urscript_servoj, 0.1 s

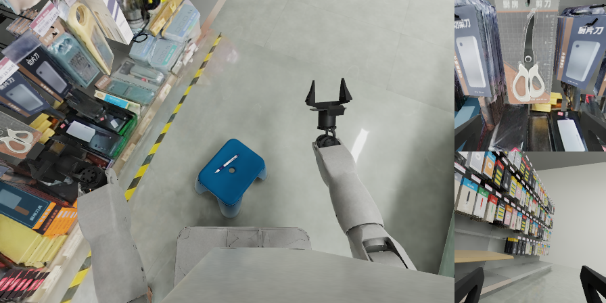R joints -3 -13 8 66 0 54 -8, 642 -272 526, 84 8 54, 0 -99 15, 89. L joints -18 0 26 -103 12 1 -41, 383 613 526, 41 91 -9, 91 -41 1, 89. Torso joints -614. Base. Camera 164 61 1156, 34 0 -94, 1 -100 0
servoj([-0.0567, -0.2187, 0.1366, 1.1501, -0.0076, 0.9492, -0.1427]) # right
rq_move(3) # right
servoj([-0.3087, 0.0059, 0.4523, -1.7919, 0.2141, 0.0088, -0.7082]) # left
rq_move(2) # left
set_torso([-0.614])
set_base([0.000, 0.000, 0.0000])

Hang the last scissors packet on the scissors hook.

servoj([-0.3139, 0.0009, 0.4495, -1.7970, 0.2129, 0.0090, -0.7095]) # left
rq_move(0) # left
